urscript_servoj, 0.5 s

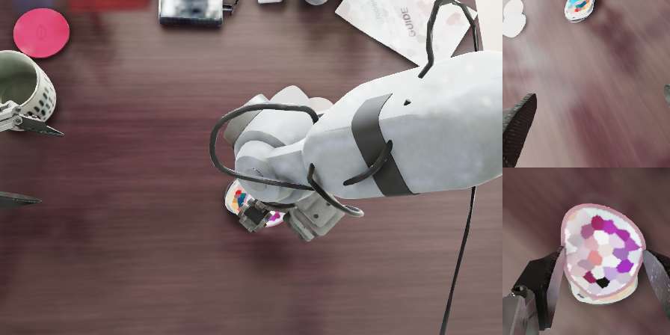R joints -114 -73 61 124 -33 30 -24, 300 -110 47, 0 0 -100, -72 70 0, 55. L joints 5 -5 35 -115 -33 -13 65, 332 174 172, 1 -71 -71, -87 34 -35, 83. Camera 156 -20 872, 24 -8 -97, -2 -100 8
servoj([-1.9937, -1.2822, 1.0726, 2.1627, -0.5819, 0.5232, -0.4271]) # right
rq_move(116) # right
servoj([0.0861, -0.0834, 0.6103, -2.0004, -0.5763, -0.2207, 1.1342]) # left
rq_move(43) # left

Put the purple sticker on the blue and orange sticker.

servoj([-2.0521, -1.3218, 1.1071, 2.0899, -0.5634, 0.5327, -0.4355]) # right
rq_move(142) # right
rq_move(42) # left
